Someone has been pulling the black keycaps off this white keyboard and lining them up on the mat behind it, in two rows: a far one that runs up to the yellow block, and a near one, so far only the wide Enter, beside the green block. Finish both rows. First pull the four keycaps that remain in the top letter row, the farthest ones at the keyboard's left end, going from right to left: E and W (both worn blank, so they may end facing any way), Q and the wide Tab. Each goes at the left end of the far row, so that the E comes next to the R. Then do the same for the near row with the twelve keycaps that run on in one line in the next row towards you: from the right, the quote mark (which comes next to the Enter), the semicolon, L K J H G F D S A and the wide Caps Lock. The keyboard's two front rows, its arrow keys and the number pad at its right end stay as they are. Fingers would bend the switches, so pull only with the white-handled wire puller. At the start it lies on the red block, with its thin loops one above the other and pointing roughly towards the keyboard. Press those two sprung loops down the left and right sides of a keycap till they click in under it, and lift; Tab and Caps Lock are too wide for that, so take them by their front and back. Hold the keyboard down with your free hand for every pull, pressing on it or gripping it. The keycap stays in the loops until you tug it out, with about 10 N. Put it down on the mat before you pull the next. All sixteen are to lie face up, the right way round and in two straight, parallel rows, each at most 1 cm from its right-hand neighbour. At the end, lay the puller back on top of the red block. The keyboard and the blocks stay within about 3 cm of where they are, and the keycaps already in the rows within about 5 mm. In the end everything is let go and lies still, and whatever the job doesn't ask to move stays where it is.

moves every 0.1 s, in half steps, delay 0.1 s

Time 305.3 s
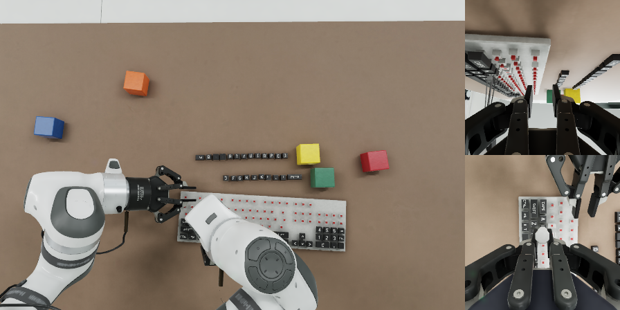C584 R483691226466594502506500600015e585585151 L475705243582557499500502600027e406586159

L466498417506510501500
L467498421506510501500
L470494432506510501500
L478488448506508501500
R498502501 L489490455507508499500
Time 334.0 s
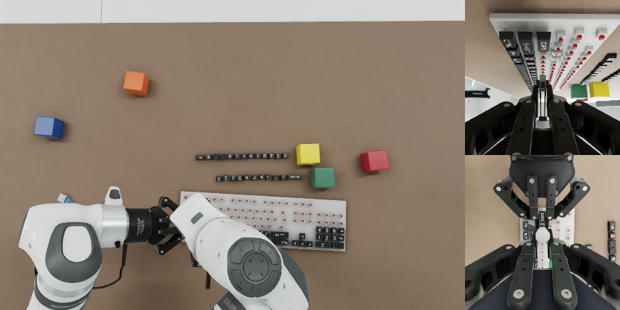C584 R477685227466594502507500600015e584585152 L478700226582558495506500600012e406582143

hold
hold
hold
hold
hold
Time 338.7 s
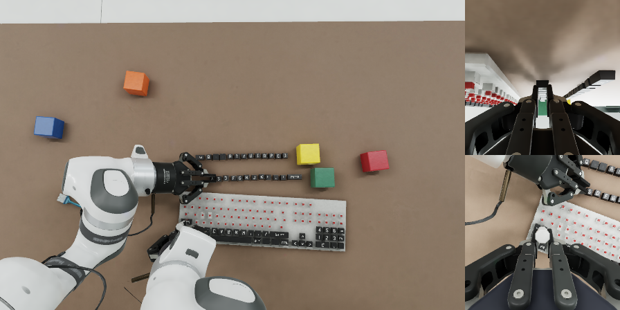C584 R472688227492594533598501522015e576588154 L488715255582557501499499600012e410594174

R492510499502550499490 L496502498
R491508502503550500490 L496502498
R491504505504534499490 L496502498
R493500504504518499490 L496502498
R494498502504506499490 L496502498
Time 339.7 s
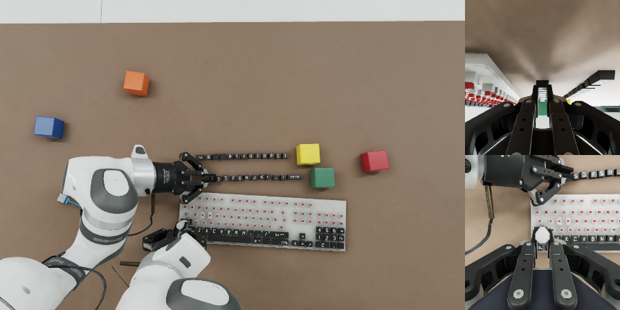C584 R471690227502594534600500493015e572590156 L487715255582557501499499600012e410594174

L497502497
L497502497
L497502497
L497502497
L497502497
L497502497
L497500497500500500516
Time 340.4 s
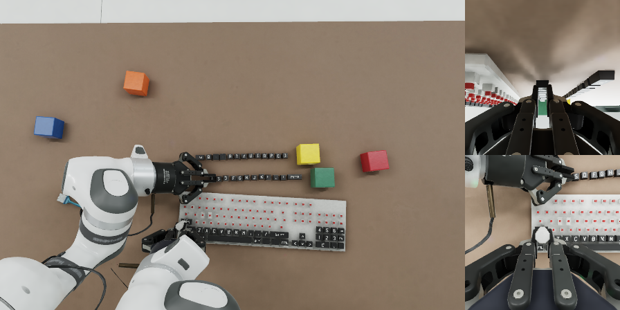C584 R471690227502594535600500493015e571590155 L487715255582557501499499600012e410594174

L497498497500500500516
L497494497500500500516
L503488500500500500507
R502502499 L509470505
R502506499 L509460505
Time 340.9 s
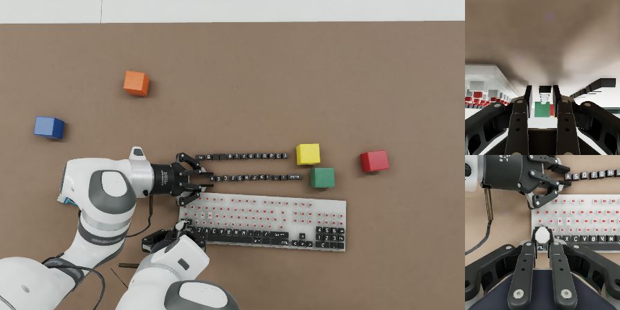C584 R471690227502594535600500493015e571590155 L486716254582558501499500600028e409593173

R500510497 L484444500
R500512497 L461430496500502500500
R500512497 L438424481
R500512497 L421424464497504500500
R500512497 L415430453
R500512497 L416438442497504500500
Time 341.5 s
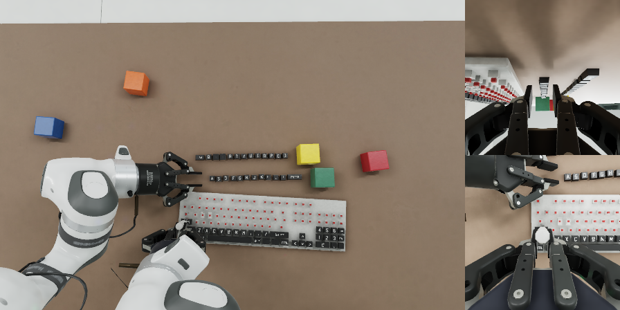C584 R471690227502594535600500494015e571590155 L475710252582557501500499600028e407590168

R499510498 L420446436
R499506498 L423450434498506501500
R496504498 L426456429500506503500
L428460427501506502500
L429464426501506502500
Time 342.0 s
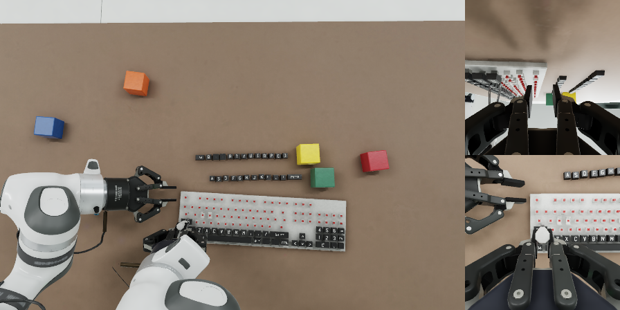C584 R471692227502594535600500493015e571591156 L460707242582557499500501600028e403586158

L437470417501508502500
L445472411501508502500
L453476407503506503500
L488480409503506503500
L519486412503506503500
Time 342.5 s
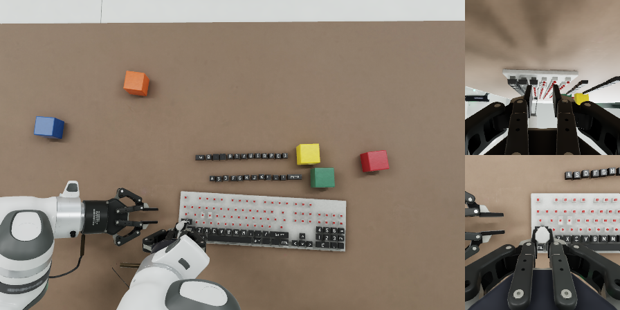C584 R471692227502594535600500493015e571591156 L451707229583556497503501600028e401583149

L541488420504506502500
L560488441504504502500
L566488461505502503500
L563488479505502503500
L555486489505502503500
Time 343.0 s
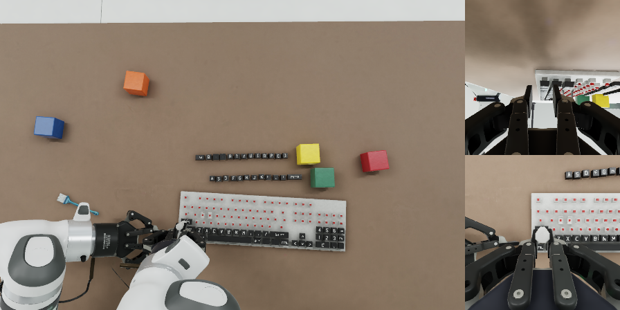C584 R471692226502594535600500494015e571591156 L460709216583556494506502600028e403582141

L545486495505502503500
L530484499505500503500
R501502502 L527484501505500503500
L525484503
R501504502 L527484501
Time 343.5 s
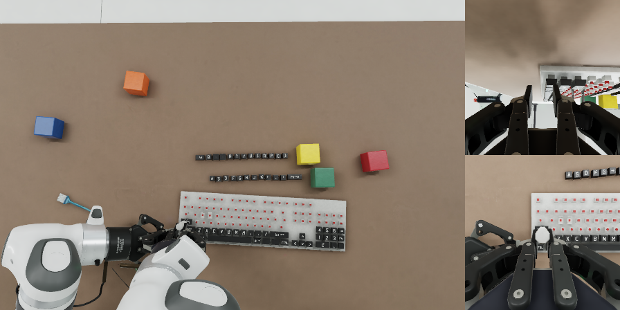C584 R471692226502594535600500494015e571591156 L465709214582556494507502600028e404582141

R500506500 L530486502
R500506500 L530486502
R498508501 L530486502
R498506501 L524486504
R498504501 L517486505
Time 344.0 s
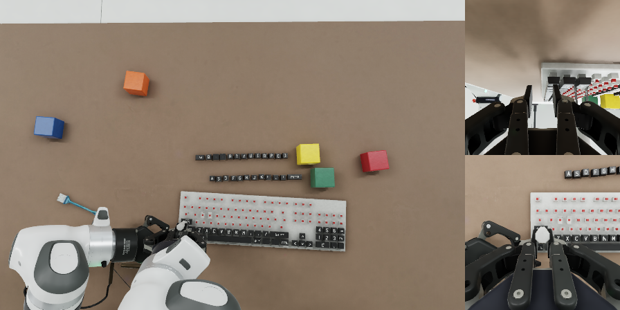C584 R471693226502594535600500493015e571591156 L468709214582556494507501600028e405582140

R500502503 L512486506
R500502503 L511486507
L511484507
L512484506
L511484507
L508484506
L504486507
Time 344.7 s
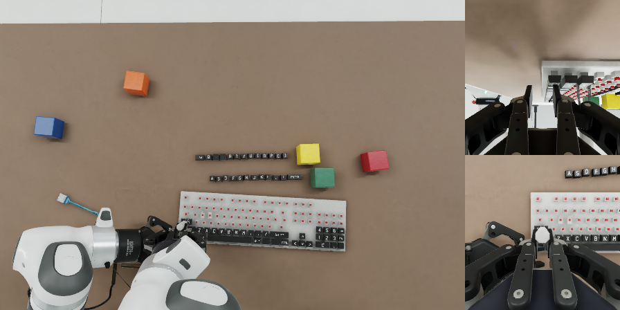C584 R471693226502594535600500494015e571591156 L470709214582557494507500600028e405582140

L502490506
L501494504
hold
hold
hold
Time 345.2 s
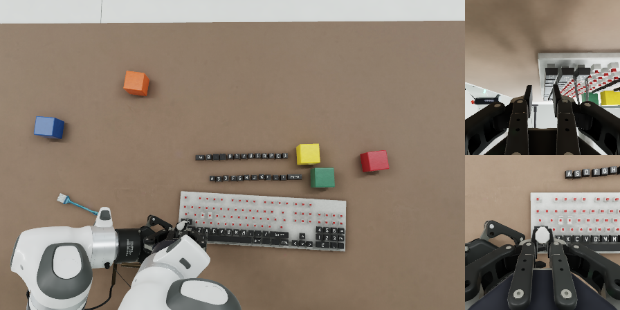C584 R471693226502594535600500494015e571591156 L470707214582557495507499600028e405582138

hold
R499508498 L500508500
R497516497 L500514500
R497516497 L500516500
R496522495 L499518498
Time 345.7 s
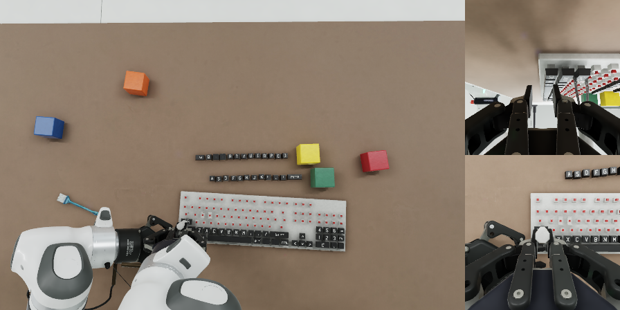C584 R471693227502593535600500494015e571591156 L470708214582558495506499600028e405582138

R496528493 L499520498
R495532491 L499522498
R498530491 L500528497
R496522493 L500532497
R498512494 L500530497
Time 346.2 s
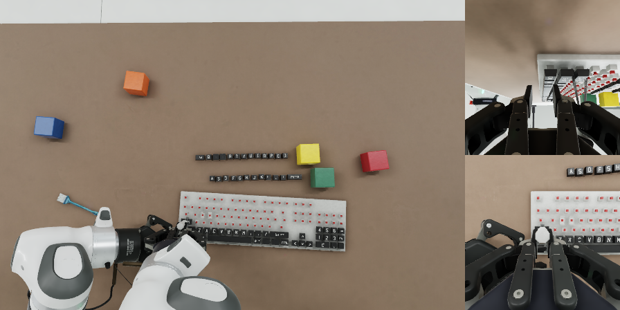C584 R470696226502594535600500494015e570591156 L470708215582558496505499600028e405582138

R498508494 L500528497
R498508494 L499524498
R498508494 L499522498
R498508494 L500520500
R498508494 L500520500
R498508494 L500518500
